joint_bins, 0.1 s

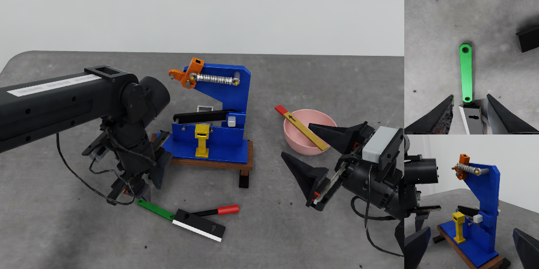R joints 2 72 20 52 -46 0, 323 -166 200, 67 74 -3, 74 -67 -3, 79. L joints -29 117 92 -64 10 -91, 326 83 57, -9 -16 -98, 88 -48 0, 31. Camera -39 -9 618, 67 0 -74, 0 -100 0

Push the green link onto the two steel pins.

128 128 128 127 128 129 228 128 128 128 128 128 128 85
